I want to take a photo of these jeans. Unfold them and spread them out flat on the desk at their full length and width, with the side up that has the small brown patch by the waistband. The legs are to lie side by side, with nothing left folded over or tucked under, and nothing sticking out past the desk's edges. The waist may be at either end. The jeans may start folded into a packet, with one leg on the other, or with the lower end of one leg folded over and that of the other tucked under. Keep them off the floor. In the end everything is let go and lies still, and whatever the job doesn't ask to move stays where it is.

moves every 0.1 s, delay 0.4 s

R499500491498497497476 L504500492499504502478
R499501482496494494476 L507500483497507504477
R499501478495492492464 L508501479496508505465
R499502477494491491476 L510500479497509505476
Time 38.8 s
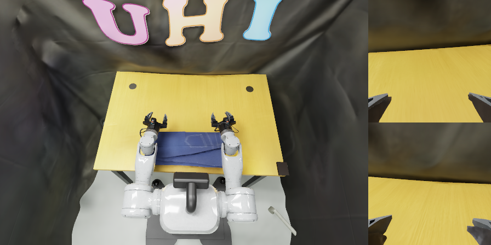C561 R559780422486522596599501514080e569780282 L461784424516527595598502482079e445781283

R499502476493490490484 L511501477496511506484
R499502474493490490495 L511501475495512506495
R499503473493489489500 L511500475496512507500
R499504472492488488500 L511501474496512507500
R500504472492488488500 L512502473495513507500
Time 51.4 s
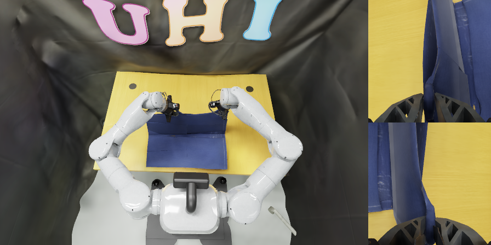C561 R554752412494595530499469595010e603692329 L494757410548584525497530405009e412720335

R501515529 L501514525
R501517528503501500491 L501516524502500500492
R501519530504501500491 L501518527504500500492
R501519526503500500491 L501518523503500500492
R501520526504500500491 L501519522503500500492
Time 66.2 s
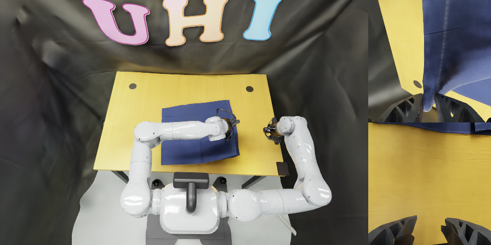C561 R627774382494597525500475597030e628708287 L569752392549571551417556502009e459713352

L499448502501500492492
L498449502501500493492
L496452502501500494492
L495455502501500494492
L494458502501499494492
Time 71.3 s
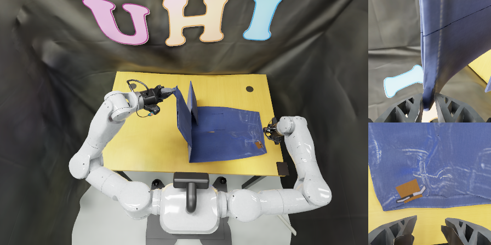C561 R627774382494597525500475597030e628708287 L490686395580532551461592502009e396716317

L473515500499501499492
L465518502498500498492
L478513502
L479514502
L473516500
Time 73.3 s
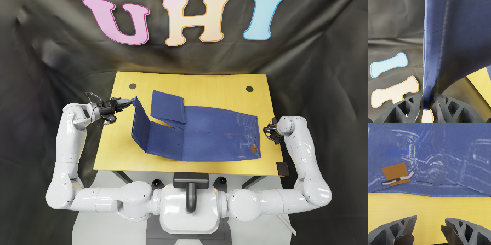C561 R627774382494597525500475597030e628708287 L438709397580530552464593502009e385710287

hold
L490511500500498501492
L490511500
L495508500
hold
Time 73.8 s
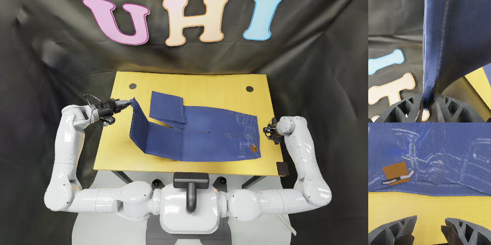C561 R627774382494597525500475597030e628708287 L436711397579532553463593500009e385708285

hold
hold
Le501489498
Le502475497
L499503500e504464497
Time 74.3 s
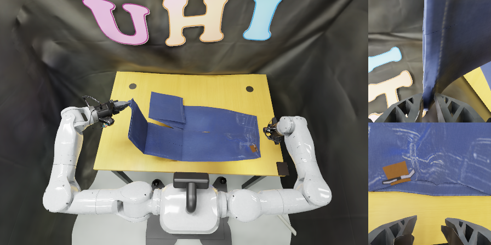C561 R627774382494597525500475597030e628708287 L433714397578532554462592500009e385706283

L501503500e507462499
L502499500e509460501
L503494501e512456503
L505496501501501503492e515453507
L505498501e518453509
L506499500e520454512
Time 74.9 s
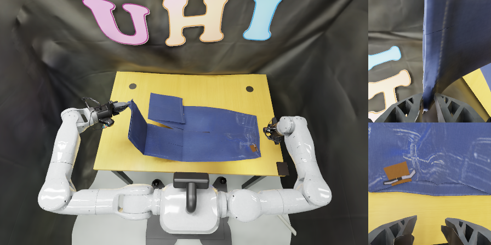C561 R627774382494597525500475597030e628708287 L432715397578531555464593498009e387696282

L505500500e523454515
L504501500e526454518
L503501500e528457520
L502501499
L502500499
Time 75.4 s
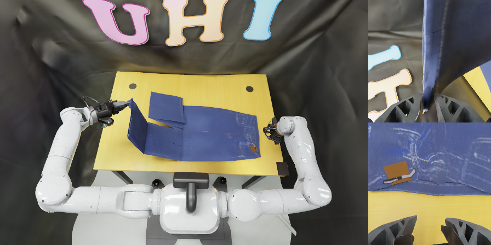C561 R627774382494597525500475597030e628708287 L432714397577532555462592499009e392680283

L503497500
L502497500
L502497500
L502496500
L501497500
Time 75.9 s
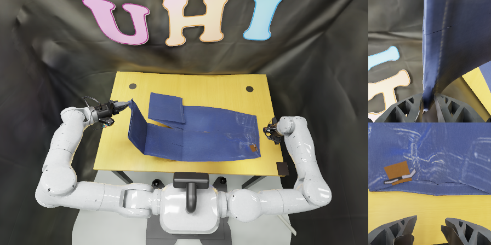C561 R627774382494597525500475597030e628708287 L433715397577533555461592499009e397670287

hold
hold
hold
hold
L488509500500501504492
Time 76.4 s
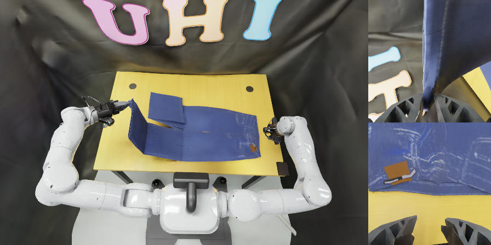C561 R627774382494597525500475597030e628708287 L433714397577533555461592499009e399668288

L476519500500502509492
L471522501500502510492
L482512502500501506492e503498510
L483513502500501506492e506494513
L475522500499501510492
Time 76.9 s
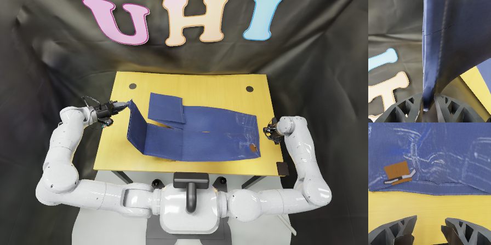C561 R627774382494597525500475597030e628708287 L430717397576537554457590500009e399668289

L471526500499501510492
L482514501500501506492
L484515502500500505492e507495514
L480522501500500507492e508494517
L474532499498500510492
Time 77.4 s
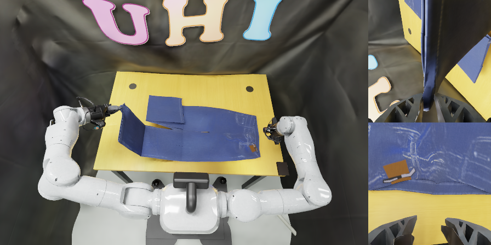C561 R627774382494597525500475597030e628708287 L418727397571548551443582502009e398670293

L484521499499500506492
L485518500500499505492
L480524500500499508492e502502512
L476530499499500509492e502504514
L485520499499500505492
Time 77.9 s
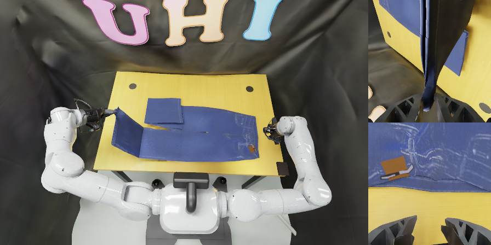C561 R627774382494597525500475597030e628708287 L408737398565557551433574503009e399671299

L487521500499499505492
L483527501500500507492
L480532499500500508492
L488521499499499505492
L491521499499500505492
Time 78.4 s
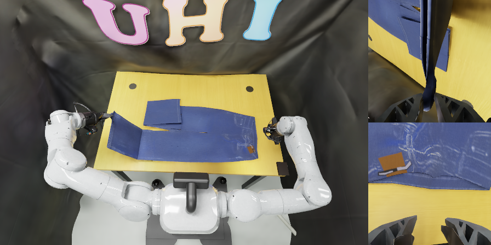C561 R627774382494597525500475597030e628708287 L400748398558564551425566503009e399674303

L488528500500500507492
L485535499500500507492
L492523499499500504492
L493526498498500504492
L491532499499500507492
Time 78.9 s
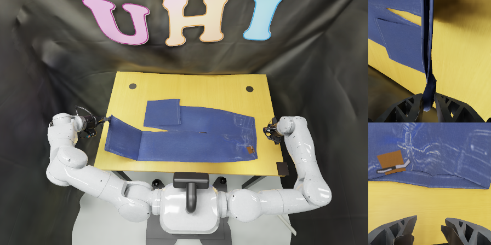C561 R627774382494597525500475597030e628708287 L393761398549570552417556503009e398678306

L490537497499500507492
L494537497499500506492
L494538497499500506492
L497533497499500505492
L497534497499500506492
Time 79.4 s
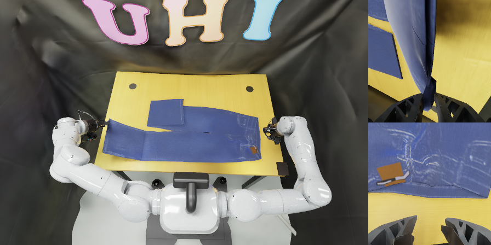C561 R627774382494597525500475597030e628708287 L387775399541575552411546503009e397683309

L498535498499500506492
L500529497499500503492
L500524498499500503492
L499522499500500503492
L500519499500500503492
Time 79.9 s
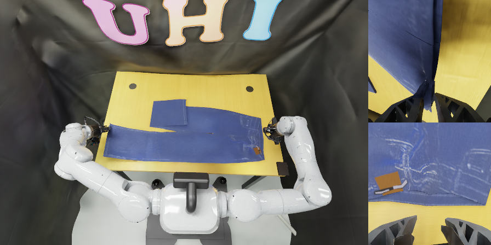C561 R627774382494597525500475597030e628708287 L383792399531579552406535503009e397689313

L500513498
L501510498
L500510499499500501492
L500510500
L500509500500500502492
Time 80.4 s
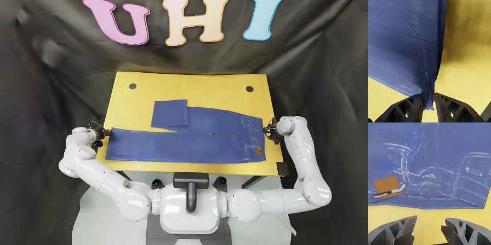C561 R627774382494597525500475597030e628708287 L383802399527581553404529503009e397695317

L500508500
L501508499
L500508499500500501492
L500505499
L500502499
